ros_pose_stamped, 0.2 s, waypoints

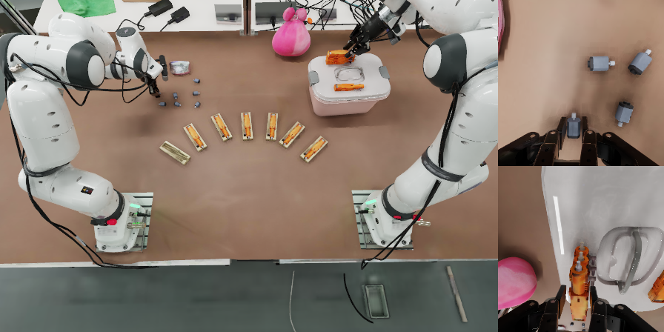R 627 -414 213, -2 49 -87, -100 -3 0, 33. L 578 453 14, 0 0 -100, -97 -22 0, 21. Camera -233 21 1052, 38 -1 -93, -2 -100 0
right_pose: {position: {x: 0.6270, y: -0.4137, z: 0.2127}, orientation: {x: -0.696, y: 0.673, z: 0.182, w: 0.175}}
right_gripper: {position: 0.0327}
left_pose: {position: {x: 0.5779, y: 0.4526, z: 0.0141}, orientation: {x: -0.782, y: 0.623, z: -0.001, w: 0.001}}
left_gripper: {position: 0.0214}

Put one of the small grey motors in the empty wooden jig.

right_pose: {position: {x: 0.6280, y: -0.4133, z: 0.2122}, orientation: {x: -0.698, y: 0.670, z: 0.182, w: 0.174}}
right_gripper: {position: 0.0523}
left_gripper: {position: 0.0000}
